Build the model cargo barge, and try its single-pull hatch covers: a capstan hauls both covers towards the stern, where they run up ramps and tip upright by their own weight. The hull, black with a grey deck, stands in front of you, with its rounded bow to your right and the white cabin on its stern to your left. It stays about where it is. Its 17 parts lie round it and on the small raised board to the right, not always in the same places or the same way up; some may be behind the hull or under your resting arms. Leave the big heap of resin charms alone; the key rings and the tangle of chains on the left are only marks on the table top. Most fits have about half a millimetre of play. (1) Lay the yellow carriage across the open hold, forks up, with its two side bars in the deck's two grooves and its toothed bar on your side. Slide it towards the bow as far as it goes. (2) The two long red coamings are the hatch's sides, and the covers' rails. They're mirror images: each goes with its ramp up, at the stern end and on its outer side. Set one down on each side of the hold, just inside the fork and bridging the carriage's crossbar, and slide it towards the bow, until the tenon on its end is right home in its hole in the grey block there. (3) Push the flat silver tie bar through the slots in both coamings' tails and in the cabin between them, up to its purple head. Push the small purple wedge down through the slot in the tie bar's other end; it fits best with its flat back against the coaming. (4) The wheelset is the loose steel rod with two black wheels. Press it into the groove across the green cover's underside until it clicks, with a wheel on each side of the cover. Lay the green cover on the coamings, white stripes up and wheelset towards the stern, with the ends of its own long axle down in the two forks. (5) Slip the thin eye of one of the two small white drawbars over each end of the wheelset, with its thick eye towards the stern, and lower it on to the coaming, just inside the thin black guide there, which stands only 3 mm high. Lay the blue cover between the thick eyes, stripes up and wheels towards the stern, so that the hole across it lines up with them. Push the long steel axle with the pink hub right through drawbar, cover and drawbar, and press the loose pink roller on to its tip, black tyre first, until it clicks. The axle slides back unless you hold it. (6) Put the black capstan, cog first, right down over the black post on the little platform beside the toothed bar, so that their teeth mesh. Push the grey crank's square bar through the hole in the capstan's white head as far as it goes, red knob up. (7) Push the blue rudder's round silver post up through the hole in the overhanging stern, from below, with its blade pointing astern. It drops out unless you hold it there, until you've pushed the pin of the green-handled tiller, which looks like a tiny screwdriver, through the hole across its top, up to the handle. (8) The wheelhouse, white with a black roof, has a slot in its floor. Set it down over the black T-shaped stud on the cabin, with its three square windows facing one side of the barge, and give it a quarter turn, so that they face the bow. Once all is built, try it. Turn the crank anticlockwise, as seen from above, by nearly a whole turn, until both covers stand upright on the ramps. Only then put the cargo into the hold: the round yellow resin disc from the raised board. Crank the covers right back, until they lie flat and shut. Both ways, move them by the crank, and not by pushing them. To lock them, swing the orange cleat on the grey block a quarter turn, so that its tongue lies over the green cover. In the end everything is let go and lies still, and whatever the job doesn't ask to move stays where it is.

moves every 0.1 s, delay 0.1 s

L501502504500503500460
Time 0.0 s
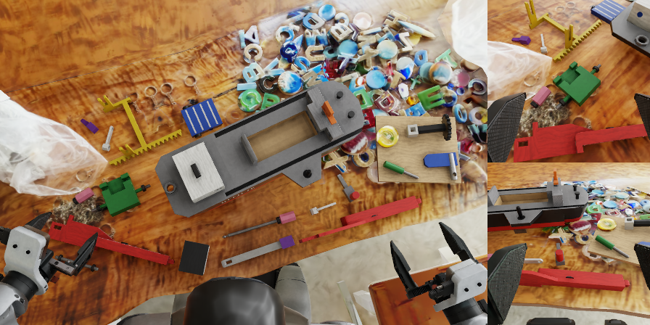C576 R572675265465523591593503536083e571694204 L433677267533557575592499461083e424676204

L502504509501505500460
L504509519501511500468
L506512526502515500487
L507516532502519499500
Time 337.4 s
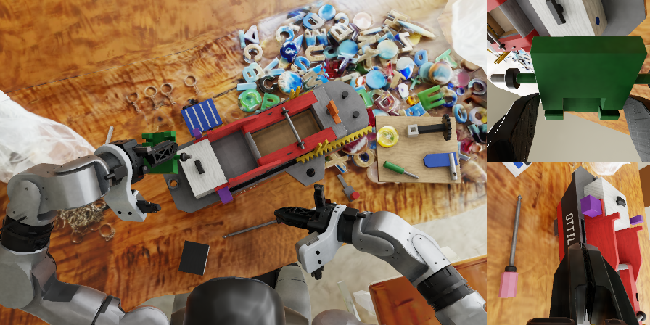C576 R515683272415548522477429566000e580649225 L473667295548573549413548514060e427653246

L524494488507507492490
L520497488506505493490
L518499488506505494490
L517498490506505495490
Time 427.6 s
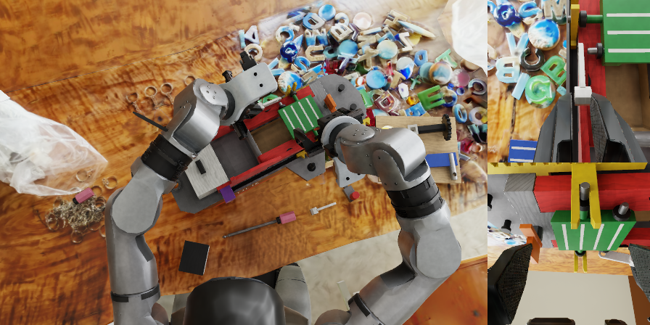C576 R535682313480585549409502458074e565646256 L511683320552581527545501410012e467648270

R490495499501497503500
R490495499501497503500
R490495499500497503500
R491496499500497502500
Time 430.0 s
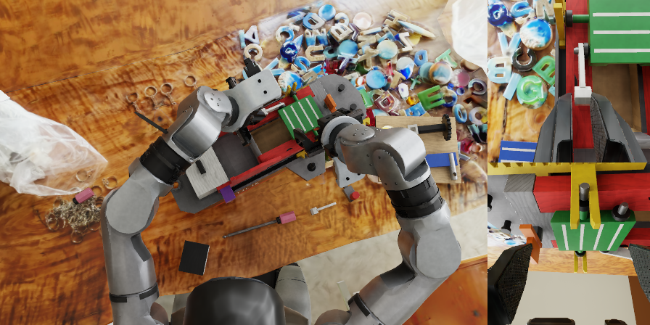C576 R535682313480585549409502458074e565646256 L512683318552581527544501410012e465648270

R490496499500497502500
R490496498500497503500
R490495499500497503500
R491495498501497502500
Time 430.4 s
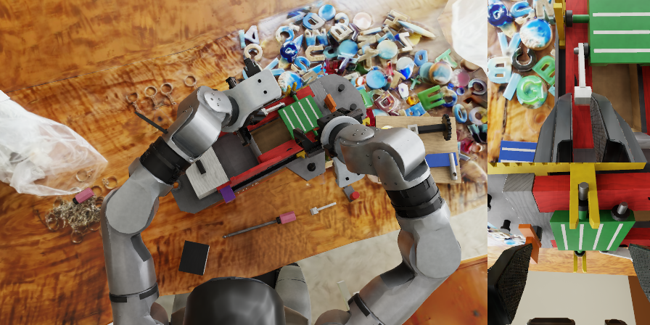C576 R535682313480585549409502458074e565646256 L512683318552581527544501410012e465648270

R491496499501497502500
R490495498501497502500
R490495499501497503500
R490496499500497503500
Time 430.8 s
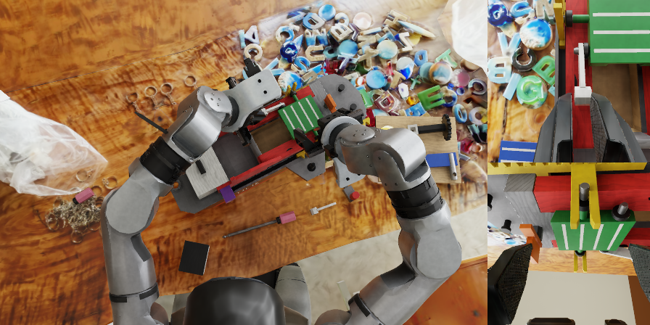C576 R535682313480585549409503458074e565646256 L512683318552581527544501410012e465648270

R490495499500497503500
R491496499500497502500
R490496498500497502500
R490495499501497502500
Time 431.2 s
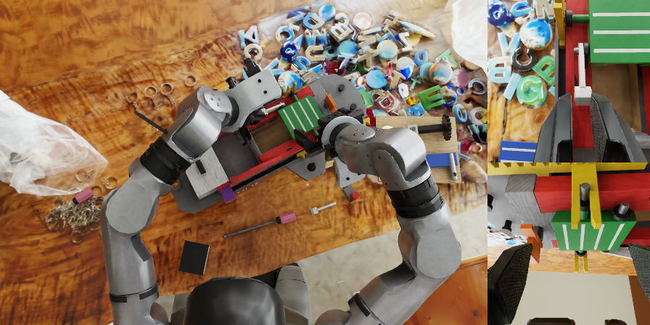C576 R535682313480585549409502458074e565646256 L512683317552581527544501410012e465648270

R490495499501497502500
R490495499501497502500 L500500500500500499490
R490495499501497502500 L500501500501500497490
R490495499501497503500 L500501500501500496490
R489495498500496503500 L501501499502500495490
R490495498500496503500 L500501500502500495490
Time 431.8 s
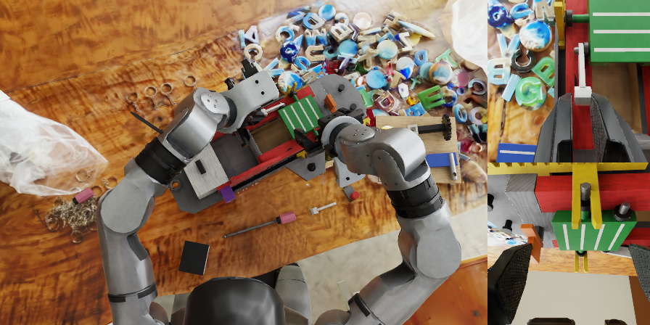C576 R535682313480585549409503458074e565646256 L512684317556578528545500411012e463649270

R490496499500497502500 L500501499502500495490
R491495499501497502500 L501501500503500496490
R490495499501497502500 L501501500503500496490
R490495499501497503500 L501501500503501495490
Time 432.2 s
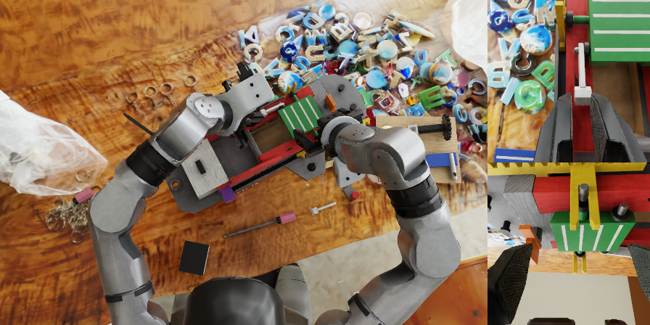C576 R535682313479585549409502458074e565646256 L512685317560574530545500411012e459651270

R490495499501497503500 L500501499502500495490
R490495499501497503500 L500501499502500495490
R490495499501497502500 L500501500503500496490
R490495499501497502500 L501501500503500495490
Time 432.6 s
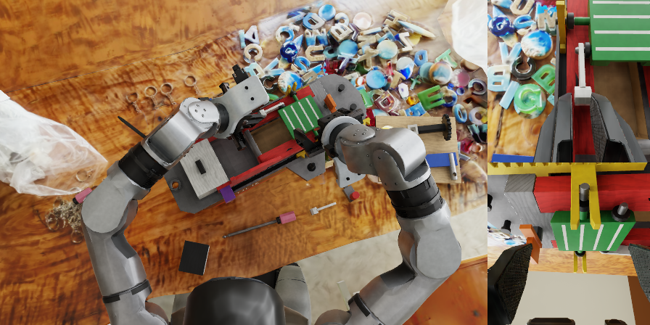C576 R535682313479585549409502458074e565646256 L512685318564570532545500411012e455653270

R490495499501497502500 L501501500503500495490
R490495498500497503500 L500501500502500495490
R490495498500497503500 L500501500502500496490
R490495499501497503500 L500500500502502497490
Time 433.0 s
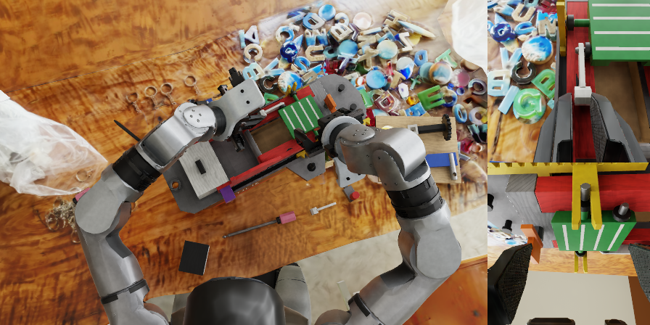C576 R535682313480585549409503458074e565646256 L512686318568565534545500411012e453655270

R489495498501497503500 L500500501501503499490
R489495498501497503500 L500500501500505500490
R489496498500497503500 L500501501500505500490
R490496499500497503500 L499501502500503500490
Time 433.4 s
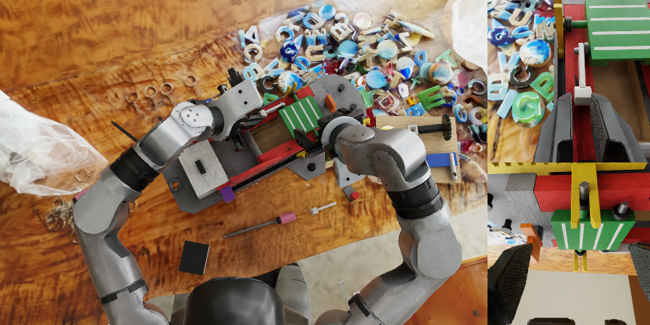C576 R535681313480584550409503458074e565646256 L512686318570564531540499409012e452656270

R490496499500497503500
R491496499500497502500
R490496498500497502500
R490496498500497502500
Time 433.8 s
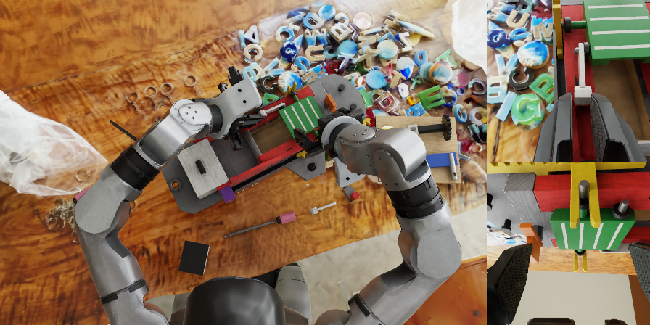C576 R535682313480585549409502458074e565646256 L512686318571564530539499408012e452656270

R490496498500497502500
R490496499501497502500
R490495499501497502500
R490495498501497503500
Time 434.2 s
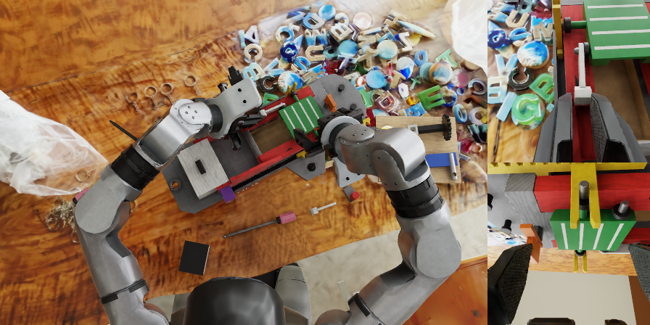C576 R535682313480585549409503458074e565646256 L512686318571564530539499408012e452656270

R491496498500497503500
R490496498500497503500
R490496499500497502500
R490496499500497502500
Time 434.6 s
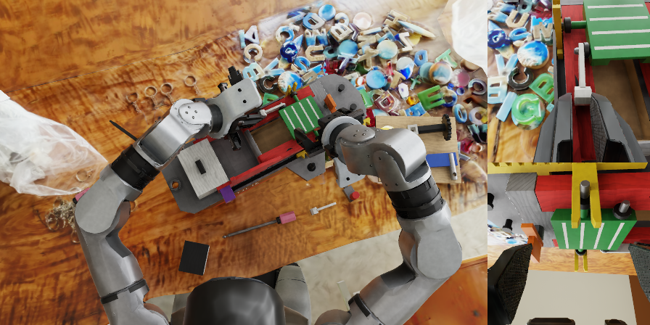C576 R535681313480584550409503458074e565646256 L512686318571564530539499408012e452656270

R490496499500497502500
R491496498500497502500
R491496498500497502500
R491492497500499503468 L500500500500500500514
